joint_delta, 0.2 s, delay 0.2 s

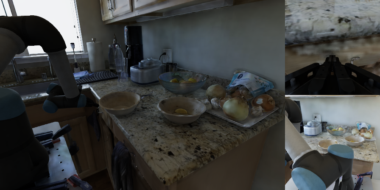R joints -121 -30 102 -184 -145 64, 385 503 -87, 81 -25 -54, -29 -96 0, 1. Camera 108 -482 350, 52 77 -36, 82 -57 -4

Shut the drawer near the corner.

R495502497495501495499
